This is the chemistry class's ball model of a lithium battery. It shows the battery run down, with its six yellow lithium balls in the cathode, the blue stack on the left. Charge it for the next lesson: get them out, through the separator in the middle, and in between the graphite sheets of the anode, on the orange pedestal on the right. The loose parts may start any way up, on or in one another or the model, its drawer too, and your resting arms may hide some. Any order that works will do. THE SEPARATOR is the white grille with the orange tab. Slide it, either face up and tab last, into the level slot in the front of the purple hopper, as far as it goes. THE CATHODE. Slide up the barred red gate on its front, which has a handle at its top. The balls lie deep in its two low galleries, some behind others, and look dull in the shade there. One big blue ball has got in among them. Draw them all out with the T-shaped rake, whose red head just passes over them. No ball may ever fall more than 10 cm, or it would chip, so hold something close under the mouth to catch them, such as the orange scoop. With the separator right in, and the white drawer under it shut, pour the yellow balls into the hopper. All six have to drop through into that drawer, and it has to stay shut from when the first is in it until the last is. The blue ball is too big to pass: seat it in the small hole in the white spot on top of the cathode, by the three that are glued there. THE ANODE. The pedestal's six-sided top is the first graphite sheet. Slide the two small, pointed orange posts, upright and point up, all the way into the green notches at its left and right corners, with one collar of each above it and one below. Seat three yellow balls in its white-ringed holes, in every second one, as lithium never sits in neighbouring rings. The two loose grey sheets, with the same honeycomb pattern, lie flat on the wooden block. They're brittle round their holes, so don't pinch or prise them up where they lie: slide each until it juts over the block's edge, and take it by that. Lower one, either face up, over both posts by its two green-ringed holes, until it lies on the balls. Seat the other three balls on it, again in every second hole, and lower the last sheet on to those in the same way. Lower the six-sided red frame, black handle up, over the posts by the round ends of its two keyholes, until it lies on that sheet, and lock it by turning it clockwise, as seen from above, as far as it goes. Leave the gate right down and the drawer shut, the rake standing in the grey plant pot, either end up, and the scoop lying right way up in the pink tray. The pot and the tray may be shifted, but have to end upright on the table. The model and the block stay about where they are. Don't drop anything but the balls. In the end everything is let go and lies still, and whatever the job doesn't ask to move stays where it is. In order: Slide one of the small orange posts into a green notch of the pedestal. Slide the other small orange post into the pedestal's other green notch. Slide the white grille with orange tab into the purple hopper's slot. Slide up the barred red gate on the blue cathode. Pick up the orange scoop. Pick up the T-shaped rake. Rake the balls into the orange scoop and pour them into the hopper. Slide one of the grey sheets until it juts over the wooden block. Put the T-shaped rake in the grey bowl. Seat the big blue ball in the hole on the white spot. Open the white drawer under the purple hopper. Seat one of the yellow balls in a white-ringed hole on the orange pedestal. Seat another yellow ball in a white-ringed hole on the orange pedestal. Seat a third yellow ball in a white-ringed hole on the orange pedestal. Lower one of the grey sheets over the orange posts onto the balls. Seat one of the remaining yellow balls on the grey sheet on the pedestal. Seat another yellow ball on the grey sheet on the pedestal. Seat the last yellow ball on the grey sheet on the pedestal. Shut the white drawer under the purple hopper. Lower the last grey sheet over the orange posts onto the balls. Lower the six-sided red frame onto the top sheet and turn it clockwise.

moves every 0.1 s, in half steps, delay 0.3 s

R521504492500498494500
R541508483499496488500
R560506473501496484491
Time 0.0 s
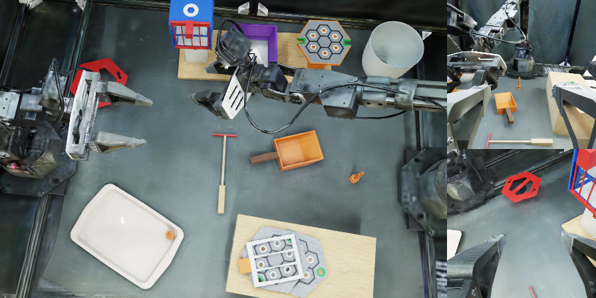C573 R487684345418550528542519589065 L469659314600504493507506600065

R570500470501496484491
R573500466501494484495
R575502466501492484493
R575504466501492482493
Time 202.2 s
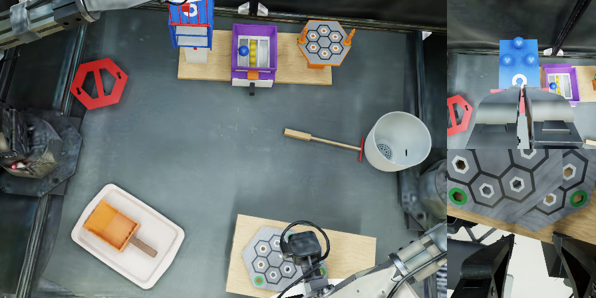C573 R540702240500600499598501519042 L485640368505578563400501507000

L501510508
L500508504
L502508504
L502506500
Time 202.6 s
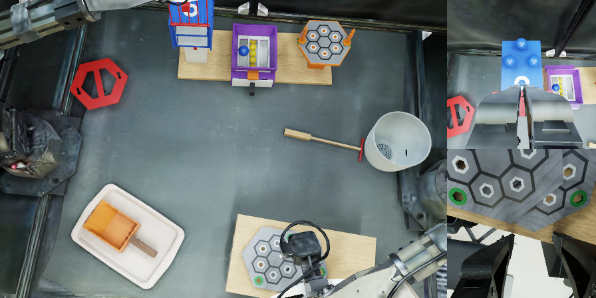C573 R540702240500600499598501519042 L484641370503577563400499505000

L502506500
hold
hold
hold
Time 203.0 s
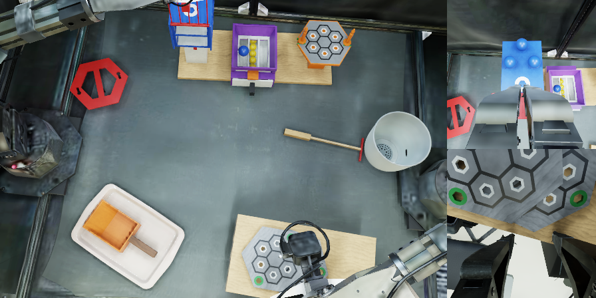C573 R540702240500600499598501519042 L484642370502577563400498505000

hold
R499504508 L500520500
R497504514 L502542500
R496502522 L500558500
R496504524 L498560498
R494504529 L496562496
R491504531 L496560498
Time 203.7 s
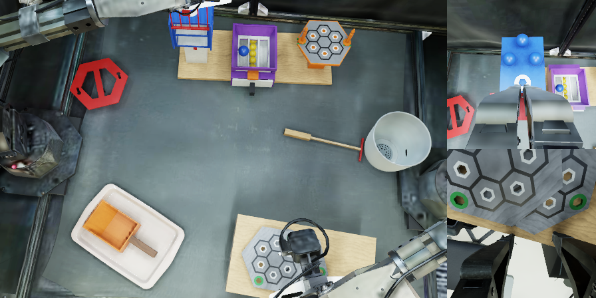C573 R539702242500600499598501519042 L484649370500577563400497504000

R492504527 L498538498
R490504529 L498528498
R491504533 L498526498
R492504525 L498516498
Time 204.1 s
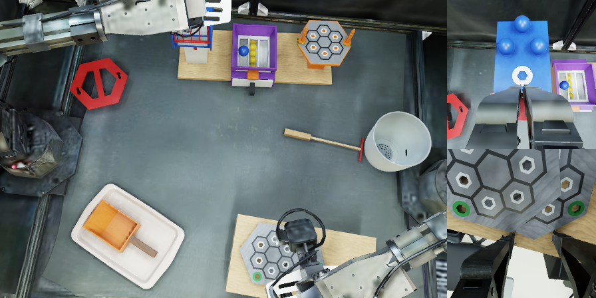C573 R538702246500600499598501519042 L484660370500577564400497504000

R492504525 L496512498
R492502523 L496510498
R492502525 L496510498
R494502519 L498512496
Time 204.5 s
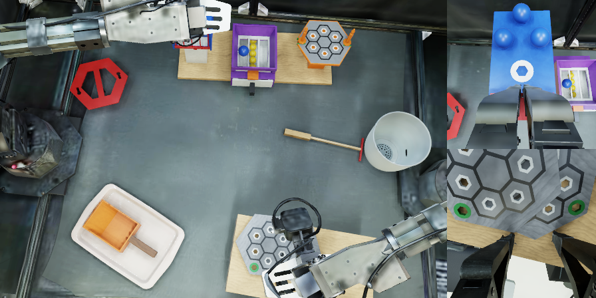C573 R537702250500600499598501519042 L484664370500577564400497504000

R495502516 L498514498
R495502514 L498518496
R495502516 L498524496
R494504521 L498528496
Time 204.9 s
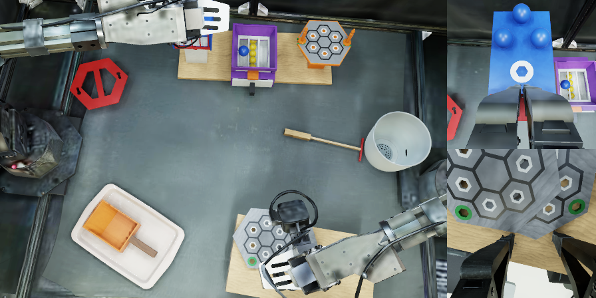C573 R536702253500600499598501519042 L484664370502577564400499504000

R495502514 L498528496
R497504508 L498526496496500504500
R498504504 L498528496494500504500
R500504504 L498526496494500504500
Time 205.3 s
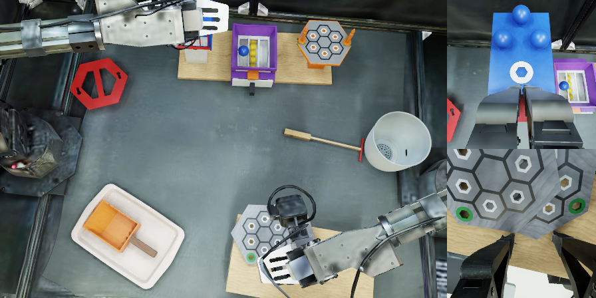C573 R535702255500600499598501519042 L484664371503576565400500505000

L498528496494500504500
L498528496495500506500
L498526496494500504500
L498526496494498504500
L498528496495500506500
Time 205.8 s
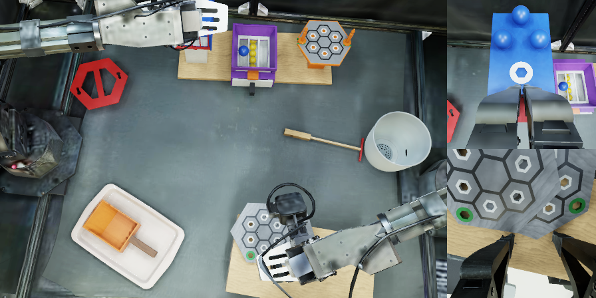C573 R535702256499600499598501519042 L484664371504575566400501505000

R500504502 L498528496495500506500
L498528496495498506500
R498504502 L496524496494498504500
R500504502 L498526496494500504500
R500504504 L498526496494500504500
R500504502 L496528496495498506500
R500504502 L498528496495498506500
L498526496495498506500
R501490492 L497506486494498504500
R501478486 L496486476495500506500
R504458496498494496500 L491480469492510505514
R498436502496490498500 L493468464492522499506
R492444529490480499500 L492470471493532493505
R492456549486474497500 L486480475495538490500
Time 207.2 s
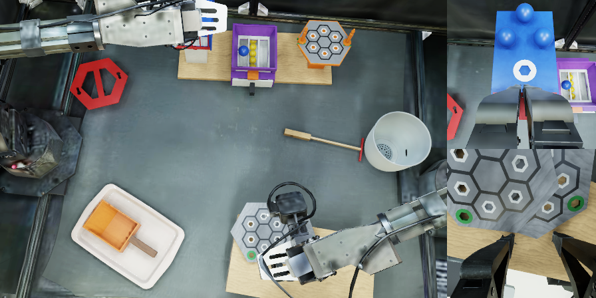C573 R536701257501600501598498519042 L483664369501577564400498504001

R492468545488478499500 L490490479497532492500
R494472549486476497500 L487494483499530490505
R494472551484470497500 L485496485499532490505
R494474545486476499500 L487494489499528490500
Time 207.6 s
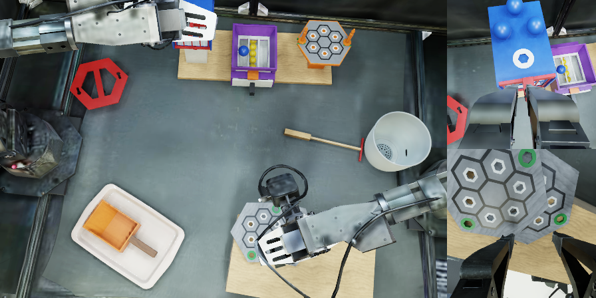C573 R536697266507600498595494531042 L481661365514579560402500522006

R490476549488476499500 L485496489499528490505
R490478551486470497500 L483498485501532488505
R492482545488474497500 L487496487503528488500
R490490551488476497500 L485498487505528488506
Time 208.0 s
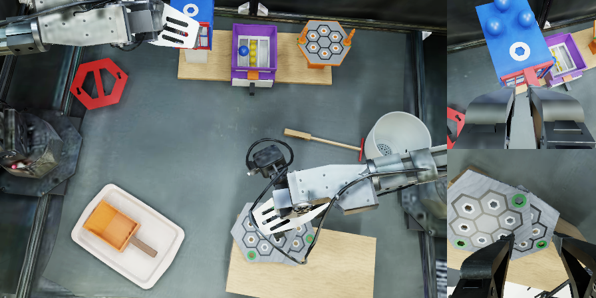C573 R536696278513599494589491545042 L479661363528578556408505539011

R489490555488472497500 L483498485507530485505
R488494545490476497500 L485496487507526485500
R488498549490476497500 L485496487509526485506
R488504553488470495500 L485500485511528485506
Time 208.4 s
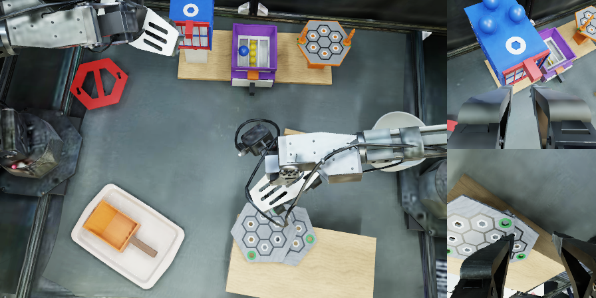C573 R536695290520597490578490562042 L475661360545573551419510557019

R488502545490474497500 L487498487509524485500
R486504549490474497500 L487498485511524483505
R486510553488470497500 L487500483515524483505
R486510545490474497500 L489498487513520485500
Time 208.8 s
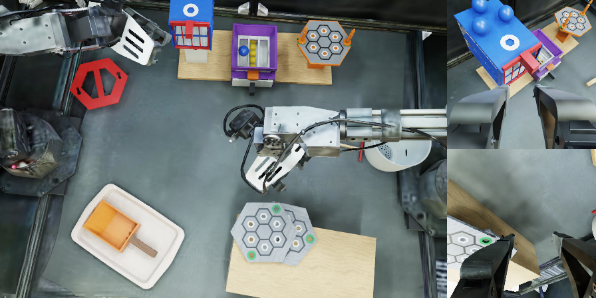C573 R536697300527596488568490573042 L473661358557567548428512568024

R486514549490476497500 L487500487515520485500
R486516551490470497500 L485502485519520482500
R486514543490474499500 L487500487517518483500
R484514549490474499500 L489500485519518482500
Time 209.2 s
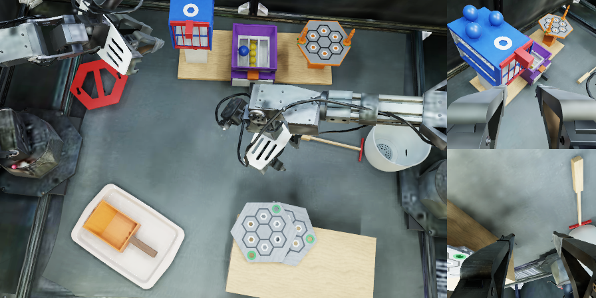C573 R536701312534593487555492583042 L470661356569557545439512579029

R482516554490470497500 L485500485521516482500
R484514546492474497500 L487500487517512483500
R485512541492478499500 L489500489517512485500
R487512533492480501500 L491502493515510487500
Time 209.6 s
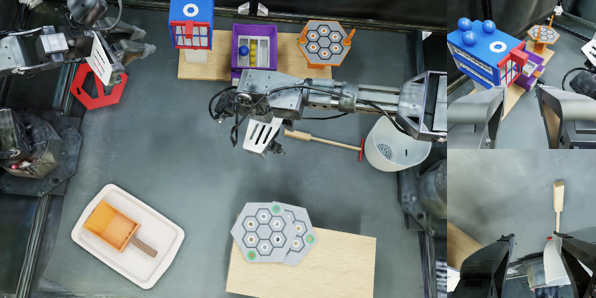C573 R536706322541590487540495591042 L467661354579544543449507586029

R486510527494480500500 L493500493513506487500
R486506521494482500500 L496502494509504489500
R485498509496488504500 L498504496506504496500
R486498497499494506500 L502504498
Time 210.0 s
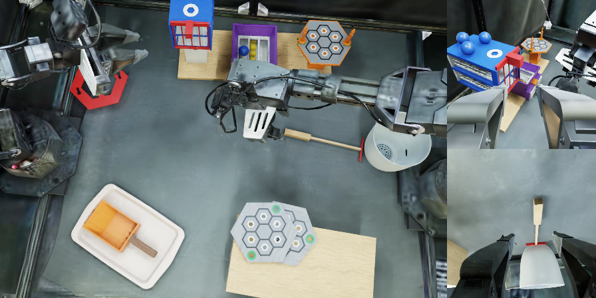C573 R536711332547588488527498596042 L464660352585532542456501590029

R489502493500496506500 L504504500
R491504491500496506500 L504504502
R495506486 L504502502
R495506486 L504502502
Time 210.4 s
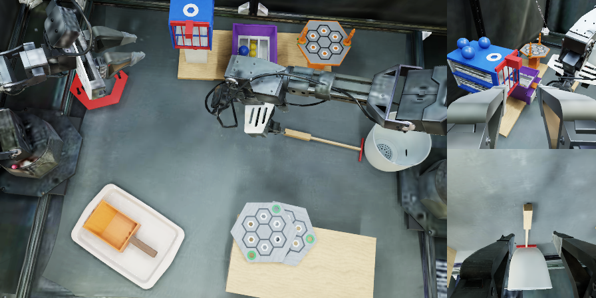C573 R536713335549587490522499597042 L463660351587527541458498591029

R497504488 L504502502
R495502486 L502504502
R493496489
R489492487498498504500
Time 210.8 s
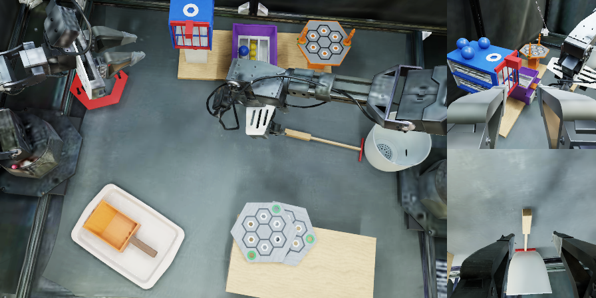C573 R538716335549587490522499598042 L463660351587527541458499591029

R489488487
R487488487499498506500
R487488487499498506500
R487488487499498506500
